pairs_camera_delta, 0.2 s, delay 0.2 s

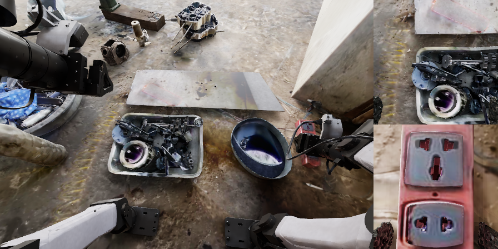R 441 65 558, 14 -8 99, 98 14 -13, 75. L -220 -89 344, 7 1 100, 99 7 -7, 94. Camera 557, -5 -47 -88

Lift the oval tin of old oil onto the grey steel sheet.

R: position x=-3 y=-26 z=-54 rotation rx=-1.1 ry=-0.1 rz=+0.4 grip=+1 | L: position x=+0 y=+0 z=+0
